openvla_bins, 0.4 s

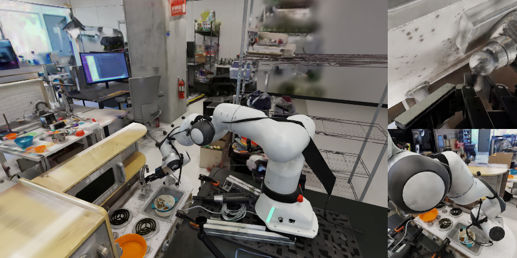R -322 345 1266, -84 53 11, -22 -15 -96, 20. Camera 894, 0 -91 -42

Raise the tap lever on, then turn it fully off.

128 127 128 128 129 129 111
